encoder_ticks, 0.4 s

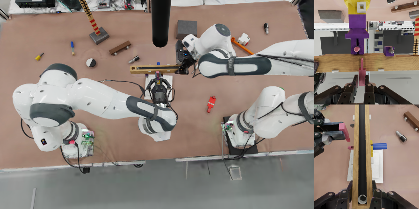R joints 65 -21 -16 -149 19 148 -53, 294 -127 277, 2 41 -91, 100 -3 1, 34. L joints -66 24 -30 -121 94 79 38, 250 -14 309, 100 0 0, 0 100 0, 13. Camera -177 11 1164, 29 -1 -96, -6 -100 0
2788,1807,1862,351,2261,3735,1449,34,1300,2316,1705,669,3117,2944,2482,13

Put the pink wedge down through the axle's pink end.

2788,1807,1862,351,2261,3735,1448,0,1297,2339,1714,682,3145,2940,2478,0
